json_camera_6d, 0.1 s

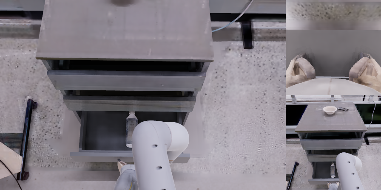R -57 326 1520, 1 -24 97, -100 0 1, 111. Camera 1693, 0 -40 -92
{"arm": {"position": [-0.057, 0.326, 1.520], "rotation": [-0.001, 0.970, 0.241, -1.000, -0.003, 0.008], "gripper": 0.111}}

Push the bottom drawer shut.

{"arm": {"position": [-0.059, 0.296, 1.532], "rotation": [0.004, 0.970, 0.243, -1.000, 0.003, 0.006], "gripper": 0.111}}
